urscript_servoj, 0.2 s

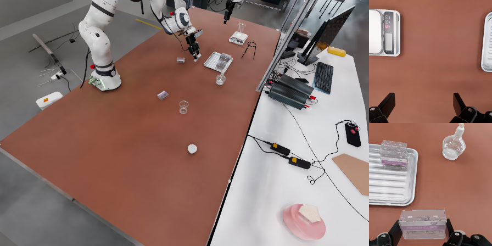R joints 65 37 -5 -100 -50 136 96, 429 24 86, 58 -14 -80, 0 -99 17, 67. L joints -79 -14 71 -134 19 129 -21, 495 477 213, 3 2 -100, 1 -100 -2, 89. Camera 860 -1152 860, -22 55 -81, 89 46 7
servoj([1.1417, 0.6406, -0.0954, -1.7503, -0.8740, 2.3740, 1.6689]) # right
rq_move(65) # right
servoj([-1.3868, -0.2404, 1.2365, -2.3317, 0.3349, 2.2444, -0.3663]) # left
rq_move(1) # left

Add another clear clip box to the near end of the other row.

servoj([1.2444, 0.9145, -0.2503, -1.4353, -1.0881, 2.3904, 1.9616]) # right
rq_move(176) # right
servoj([-1.3934, -0.2600, 1.2293, -2.3407, 0.3273, 2.2212, -0.3429]) # left
